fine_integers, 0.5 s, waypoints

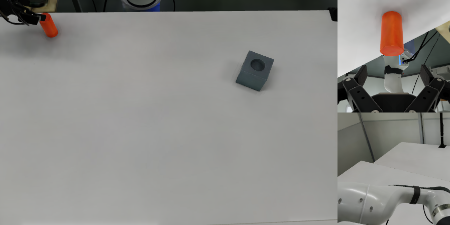R 319 -336 118, -50 50 -71, -71 -70 1, 89. Camera 1044 74 865, -41 4 -91, 2 100 3
31894,-33596,11755,-24578,10402,10161,8920

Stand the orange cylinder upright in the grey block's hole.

31585,-34145,10131,-24301,10568,9989,8920
